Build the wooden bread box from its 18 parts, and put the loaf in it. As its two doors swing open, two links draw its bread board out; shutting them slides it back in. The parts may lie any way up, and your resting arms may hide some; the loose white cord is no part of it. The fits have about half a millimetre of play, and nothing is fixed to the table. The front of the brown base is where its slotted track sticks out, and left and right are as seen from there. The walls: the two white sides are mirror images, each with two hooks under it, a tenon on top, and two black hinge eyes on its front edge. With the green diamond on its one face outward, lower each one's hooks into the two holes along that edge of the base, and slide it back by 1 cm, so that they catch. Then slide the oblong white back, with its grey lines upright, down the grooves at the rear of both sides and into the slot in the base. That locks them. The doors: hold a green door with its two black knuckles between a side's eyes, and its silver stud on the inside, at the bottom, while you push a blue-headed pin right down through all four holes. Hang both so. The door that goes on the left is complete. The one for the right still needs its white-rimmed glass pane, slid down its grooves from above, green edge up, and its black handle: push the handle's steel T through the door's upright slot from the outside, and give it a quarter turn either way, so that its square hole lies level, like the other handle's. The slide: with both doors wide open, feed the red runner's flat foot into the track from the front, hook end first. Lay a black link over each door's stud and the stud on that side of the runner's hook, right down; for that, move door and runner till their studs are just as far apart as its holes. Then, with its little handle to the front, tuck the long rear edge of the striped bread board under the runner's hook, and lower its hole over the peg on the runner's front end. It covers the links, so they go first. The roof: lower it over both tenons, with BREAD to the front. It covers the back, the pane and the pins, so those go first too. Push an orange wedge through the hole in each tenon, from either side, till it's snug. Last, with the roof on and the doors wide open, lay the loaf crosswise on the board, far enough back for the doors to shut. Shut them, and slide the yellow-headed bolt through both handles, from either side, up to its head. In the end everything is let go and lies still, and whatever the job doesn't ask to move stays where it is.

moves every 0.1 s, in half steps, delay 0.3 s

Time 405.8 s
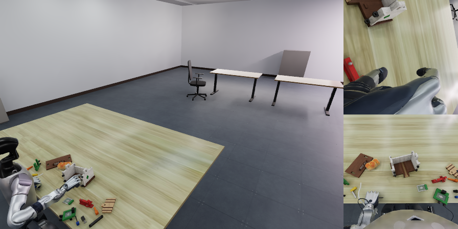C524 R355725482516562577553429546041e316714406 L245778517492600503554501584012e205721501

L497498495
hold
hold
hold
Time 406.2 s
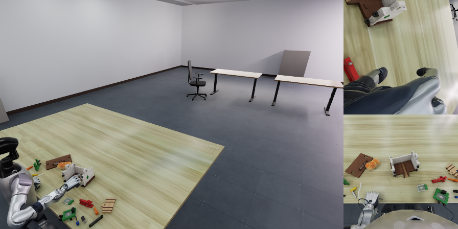C524 R355725482516562577553429546041e316714406 L245778516492600503553502584006e204721500

hold
hold
hold
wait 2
R486496516492490505489 L503474501500502500497
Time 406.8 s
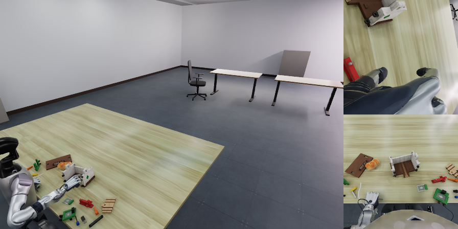C524 R355725482516562577553429546041e316714406 L245778516492600503553502585006e204721500

R474492533482478509489 L504450500500504500497
R464488544476472515494 L520444501507518496497
R463484545476470515500 L533456500512530492497e490480506
R463486545476472518500 L540468500516540492497e488482500
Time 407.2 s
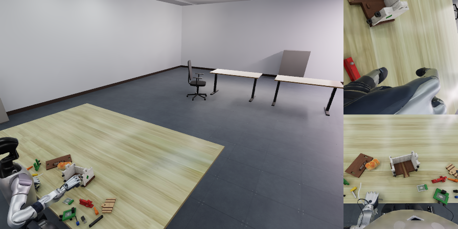C524 R353726484510567573552434553033e318713407 L245774517491600504554502584006e204720501

R463486545474472519500 L545468504520544490497
R463488545474472519500 L549468509521544492497
R461494544472472520500 L546470506521544492497
R463496543471472521500 L546472501518544491497
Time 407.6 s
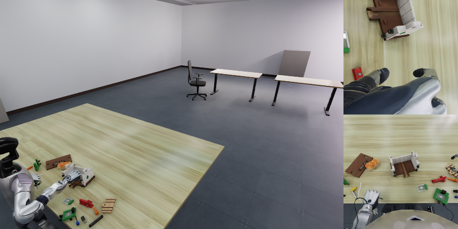C524 R347722493492577563546447571033e327708412 L250768517497599512569494572006e203716504

R468498542470474519500 L543472501518544491497
R468500542469474522500e543474563 L544470503518544491497
R466506540467474523500e536494567 L546470501518544491497
R468510539466474524500 L545470500516542492497
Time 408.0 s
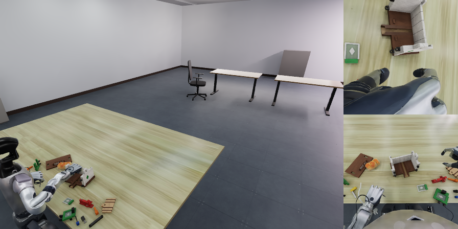C524 R340720500476583550536460584033e336703419 L257763518505597522583484554005e203713507

R467512538464474521500 L545472500516542492497
R467510538465474520500 L545470500516542492497
R468506539466474517500 L544470503518544491497
R471502540468472516500 L544470503518542491497
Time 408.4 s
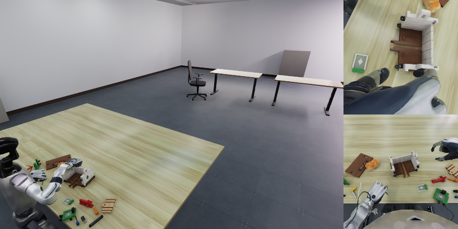C524 R332717510458586528520479596033e343702434 L265758519517594530593475526005e204708511

R470496543469472518500 L544472505517542494497
R471492544470472517500 L542474506517540494497
R470490545470472517500 L540474507517540494497
R471488544472472516500 L540474507517540494497
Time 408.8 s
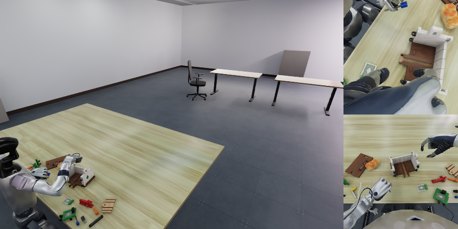C524 R326717518447585503503498600033e345704450 L272752519531589534595468498005e206704515

R469486544472472516500 L540472510517540494497
R482488528483482511500 L541472512517540494497
R496490512493492504500 L541472512517540494497
R504488502 L542470514516540492497
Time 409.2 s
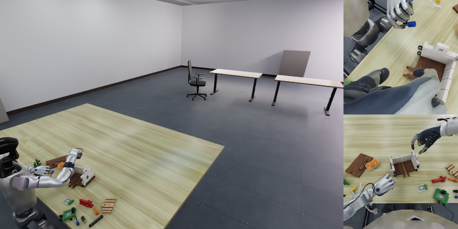C524 R319716526440578479485515598033e342702465 L280747519544583534589465470005e208702518

R498486501 L544470512516540492497
R498484504 L544468512518538491498e524506518
R497484502 L545466514518538491498e526508519
R497486502 L545462519520538490498
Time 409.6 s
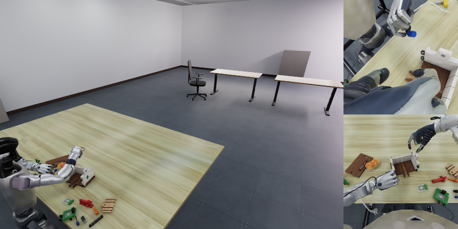C524 R319717527439575474482519597033e340701470 L286743519555578530576467445005e212700521

R498492501 L546460520521538489498
R498494501 L545460519520538490498
L547460518520538490498
L532470517515522493498
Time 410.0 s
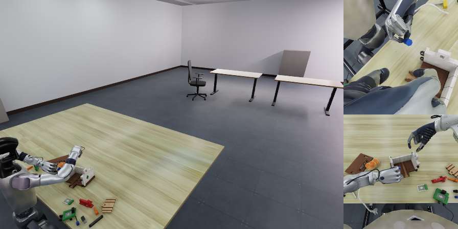C524 R319715527440576474482518597033e340701470 L293739520565573521559469425005e217701525

L528470518512520492498
L528466518511520491498
L535462518512522490498
L525470517509512492498
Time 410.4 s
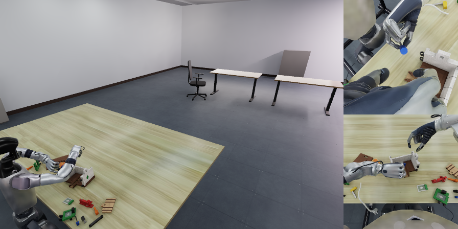C524 R319715527440576474482518597033e340700470 L298736520570570514542474413005e224701529

L521472515507508493498
L521470515506508491498
L525466513506512491498
L525468513506512491498
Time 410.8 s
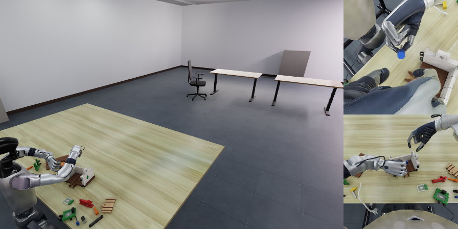C524 R319715527440576475482518597033e340700470 L301735521573568509531479407005e228701530

L525468513506512491498
L523470514506510491498
L519472514505504492498
L513474513503500493498
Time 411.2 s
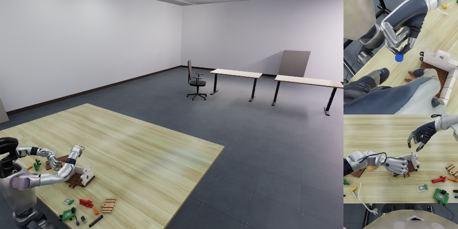C524 R319715527440576475482518597033e340700470 L304733521575566505524481405005e231701531

L511474510502498492498
L511474510502498492498
L511474510502498492498
L511474510500498493498
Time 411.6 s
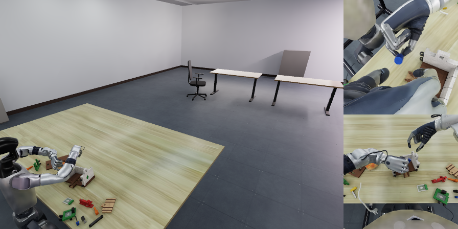C524 R319715527440576475482518597033e340700470 L305733522575566503520483403005e233700532

L510476508500496493498
L508482505
L504492502
L503496501
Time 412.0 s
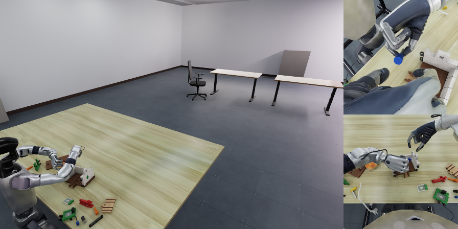C524 R319715527440576475482518597033e340700470 L306731522576565504519483403005e234700532

hold
hold
hold
hold
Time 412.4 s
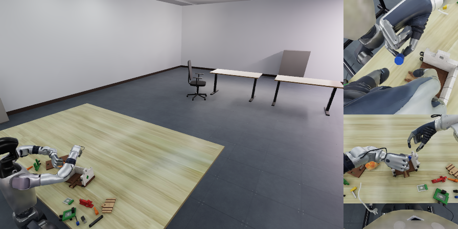C524 R319715527440576475482518597033e341701470 L306729523577564505520483404005e233700532

R490514495503502501500
R479524490506504501500
R475528487504504500500
R479524490
R484522494
R488522493501502497500
R492518495
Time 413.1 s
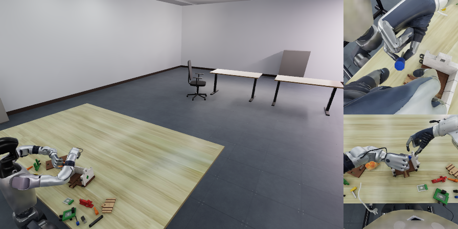C524 R315718526438576478483515597033e341704467 L306729523577564505521483404005e233700532

R495518496
R493518497
R492520495
R492520495
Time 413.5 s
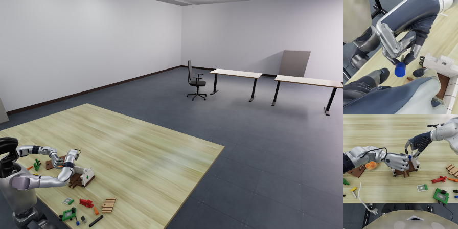C524 R313720525439576479483514598033e342705466 L306729523577564505521483404005e233700532

R496516498
R500512500
R502508499
R502508499
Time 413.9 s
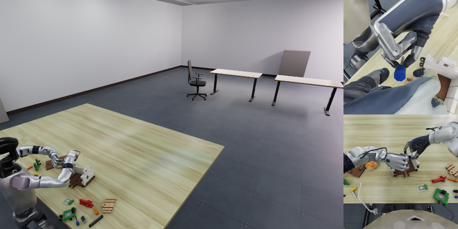C524 R311722524439576479483514598033e341706465 L306729523577563505521483404005e234700532

R502508499
R502508499
R502506499
hold
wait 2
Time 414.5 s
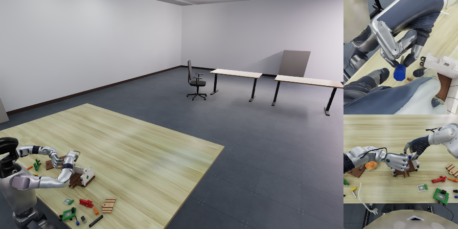C524 R311723524439576479484514598033e341706465 L306729523577563505521483404005e234700532

R500500500500500500468
R500500500500500500468
R500500500501500502488
R500500500501500502488
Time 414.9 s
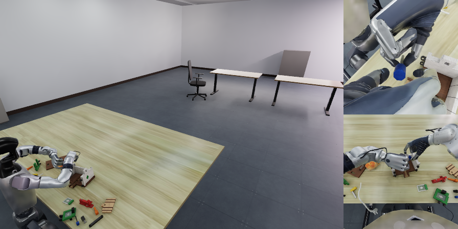C524 R312723524439576479484515598015e341707465 L306729523577563505521483404005e234700532

R500500500501500502488
hold
hold
hold
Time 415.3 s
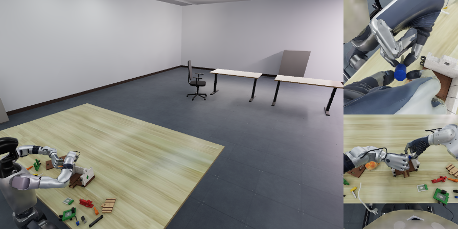C524 R311723524439576479484514598015e341707465 L306729523577564505521483404005e234700532

hold
L500500500500502500515
L500500500500502500515
L500500500500502500509
L500504504
L500504504
L499504503
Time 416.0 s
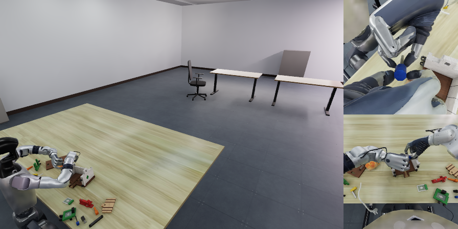C524 R311724524439576479484514598015e341707465 L306729522578563503519482403012e234700532

L498504501
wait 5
L489482502
L479466501
L475450497
L475444490
L485460488
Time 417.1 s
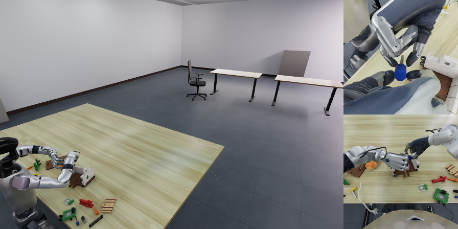C524 R312724524439576479484514598015e341707465 L305728524577564506520484403013e233699532

L494478490
L501492490
L501494494
L501494494
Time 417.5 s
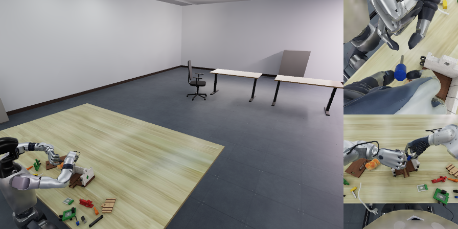C524 R312724524439576479484514598015e341707465 L301721524576564506521484403013e228694531

L501494494
L501494497
hold
hold
hold
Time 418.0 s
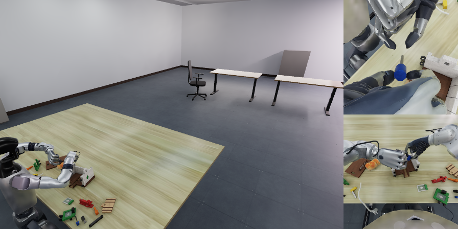C524 R312724524439576479484514598015e341707465 L301721523577564505520483403013e228694531

hold
R513504491505492492490 L496470505497496499528
R530508483511484484490 L493442507494492499528
R532508480513482482490 L492436505492492498515
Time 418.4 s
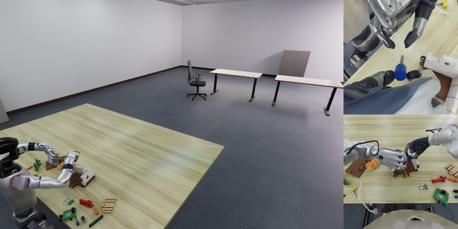C524 R312724524439576479484514598015e342707465 L301720523577563504520483403013e228693531

R537512476513476480490 L481466512482486497500
R541514471517472478490 L469490522473478496500
R549516469519470474490 L461504532468472494500
R549516466519468474490 L463506531467472490500
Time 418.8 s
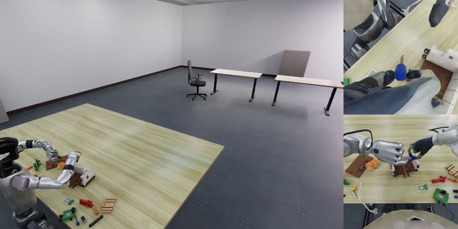C524 R316724522447582479477510597015e343706462 L300712525578563506524480405038e226690530

R551516468520468475490 L463510531467472490500
R549516466520468475490 L461510532469472489500
R549516466520468475490 L461512532470472491500
R549516466519468474490 L461514532469470492500
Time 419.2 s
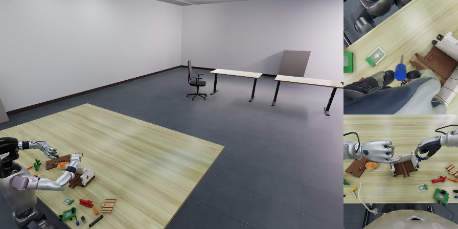C524 R326727516466592481460504592015e344705458 L292713531578562508540460418038e218691526

R551518465519468474490 L459518533467470493500
R551518465519468474490 L458518534466470491500
R551518465519468474490 L458520534466470491500
R550518463519468474490 L456522535467468493500
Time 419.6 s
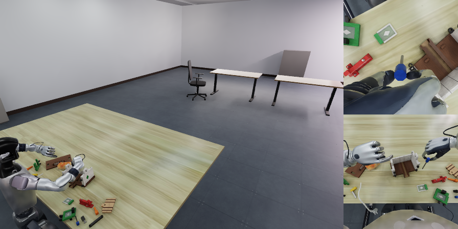C524 R335729511484598488444501583015e344705456 L285715536580559511551444435039e213692523

R532512475511478484490 L455522534468468494500
R515508483503490493490 L452524533468468494500
R503506493 L451524531468468494500
R498504497 L451526531468466494500
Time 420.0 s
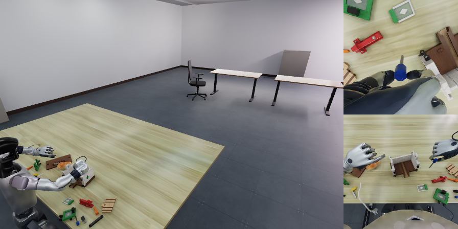C524 R342731506499600497432501574015e344705456 L280718540581558512556431454039e210692521

R499502498 L451526531467466493500
L450526530467468493500
R496502498 L447528529466468495500
R498502497 L445528526466468495500
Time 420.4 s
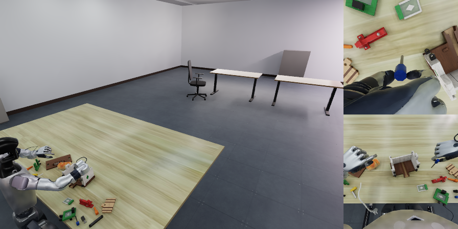C524 R344732505501600498431502572015e344704457 L271722546581557517559421482039e208692518

R497502499e504488491 L445530526466468495500
Re505486492 L445530526466468495500
R503504498 L444532524465468497500
L442532521465468497500
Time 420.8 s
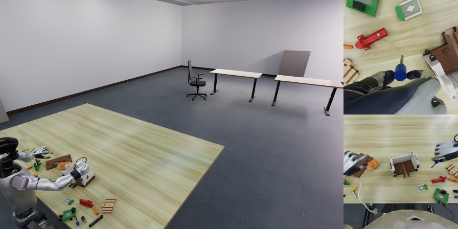C524 R343731505499600498430501571015e344704456 L263725551580556521556417508039e206692517

L441532519465468497500
L438532518465468497500e488504484
L438532518465468497500e489504486
L444524519468468494500
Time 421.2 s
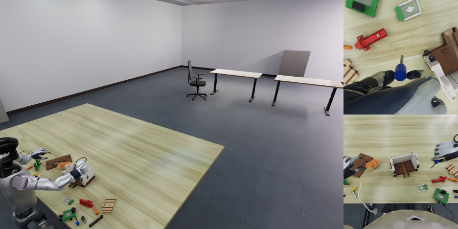C524 R344732505500600497430503572015e345703456 L255729555578557524549419534039e205692515

L450516522471470492500
Re503484493 L440528517466468495500
Re503482493 L435534513465468497500
L434536512465468497500
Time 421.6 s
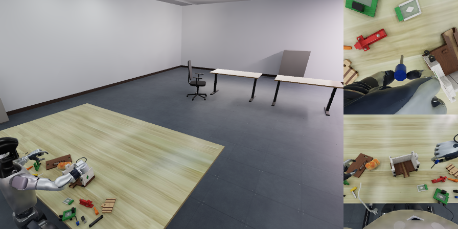C524 R343732505500600497430502572015e345703455 L247732558576559527538425555039e204692514

R497504502 L434536512465468497500
L433536510463468498500
L432536508463468498500
L431536506463468498500
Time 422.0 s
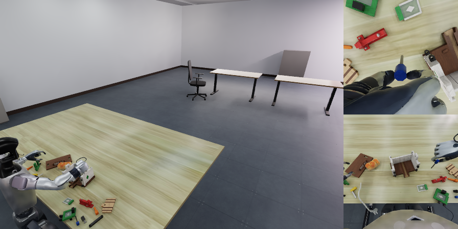C524 R343732505501600497430503571015e345701455 L239736561575560529523436573039e203692513

Re503484493 L429534508466468498500
Re503482493 L428536506464468499500
L426536507464468499500
R497506499 L427538504463468498500
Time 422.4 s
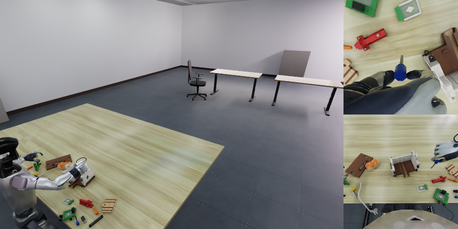C524 R343732505500600498430501572015e345700455 L228741564572563530503454589039e203693512

L425538505465468497500
L426540502463468498500
L424544504464468499500
L425546501465468501500
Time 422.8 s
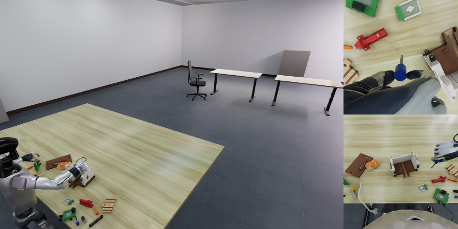C524 R344732505501600497430503572015e346699454 L219746566569566530485473595039e202693512

Re501484494 L440538496475478502500
Re501482494 L455538493484486505500
L467542493490494506500
R497504499 L471544492491496508500
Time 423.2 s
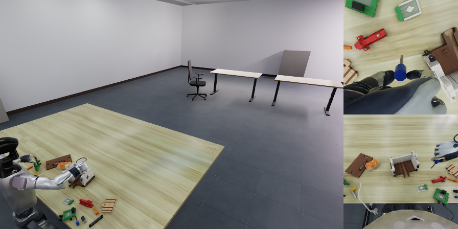C524 R343732505500600498430502571015e346698454 L210752568568568529469491594039e202696512

L472534494494496509500
L475526495495496508500
L477524493495498508500
R498496501 L477522493495498508500
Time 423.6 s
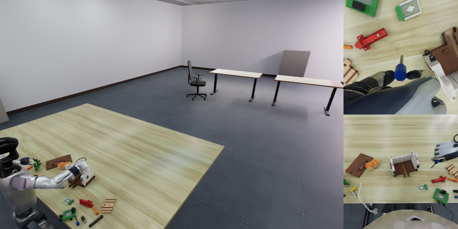C524 R344732505501600497430503572015e346697454 L208759568567568529466494594039e203701512

L477520493495498508500
Re500484496 L479520492495498508500
Re500484496 L479518492495498508500
R502504499 L480514491495500508500
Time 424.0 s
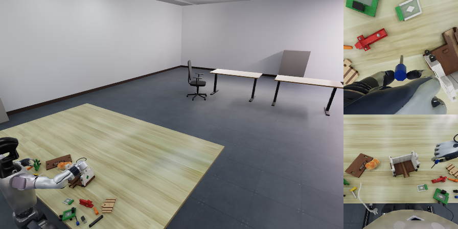C524 R344732505500600497430502572015e346696453 L208762569567568529464495593039e203705512

R499508498 L482508490495500508500
L482506490495500508500
L485506491497500507500
L483506492497500507500
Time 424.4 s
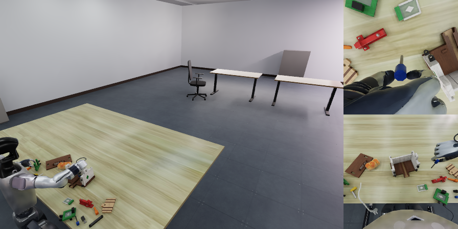C524 R343732505500600497430502571015e346695453 L207764569567569529464496593039e204707512

L483506492497500507500
L485504491497500507500
L490504492
L495502496
